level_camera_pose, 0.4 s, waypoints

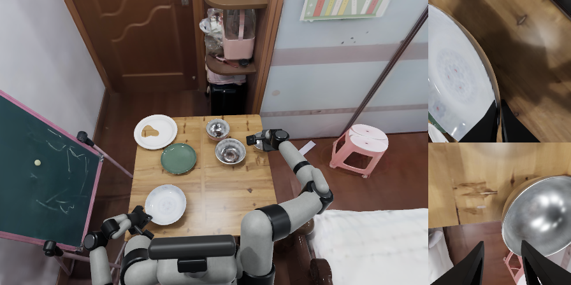R 247 1057 684, -1 99 17, -5 -17 98, 36. L -283 1092 352, 44 82 37, -61 58 -55, 3. Camera 1148, -1 83 56, 100 1 0
R562764421499599517495483598036 L429773338544582537439558445003

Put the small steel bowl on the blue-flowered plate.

R561774423499599516496484599020 L451774354546583533434556451000
